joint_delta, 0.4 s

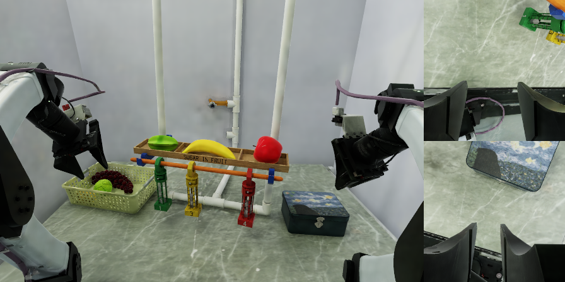R joints -21 48 65 -71 -24 -29, 181 -316 233, 65 19 -74, 29 -96 1, 25. L joints 18 62 78 -81 22 -3, 192 305 255, 51 -22 -84, 20 -91 36, 57. Camera -321 -11 520, 94 3 -35, 3 -100 0

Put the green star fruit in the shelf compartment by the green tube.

R500500500500500500501 L539429434542503734499
